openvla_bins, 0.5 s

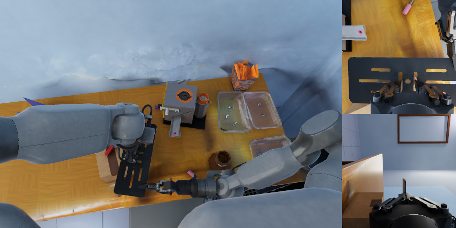R -104 249 787, -100 -1 0, 0 -44 -90, 2. L -124 151 824, -1 44 90, -13 89 -44, 30. Camera 990, 0 -44 -90

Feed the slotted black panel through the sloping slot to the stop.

154 128 144 121 164 112 0 128 113 99 129 128 128 83
